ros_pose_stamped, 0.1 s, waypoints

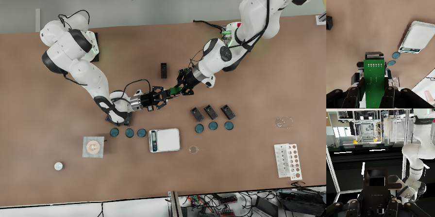R 369 18 268, -14 94 30, -99 -15 1, 41. L 358 59 321, 26 -56 -79, 96 26 13, 35. Camera 584 -39 1525, -11 1 -99, 7 100 0
right_pose: {position: {x: 0.3689, y: 0.0185, z: 0.2682}, orientation: {x: -0.446, y: 0.388, z: 0.612, w: 0.526}}
right_gripper: {position: 0.0412}
left_pose: {position: {x: 0.3577, y: 0.0594, z: 0.3214}, orientation: {x: 0.591, y: 0.739, z: -0.145, w: 0.290}}
left_gripper: {position: 0.0345}

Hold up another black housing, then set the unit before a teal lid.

right_pose: {position: {x: 0.3698, y: 0.0186, z: 0.2673}, orientation: {x: -0.450, y: 0.387, z: 0.611, w: 0.524}}
right_gripper: {position: 0.0011}
left_pose: {position: {x: 0.3594, y: 0.0586, z: 0.3216}, orientation: {x: 0.588, y: 0.739, z: -0.143, w: 0.296}}
left_gripper: {position: 0.0002}
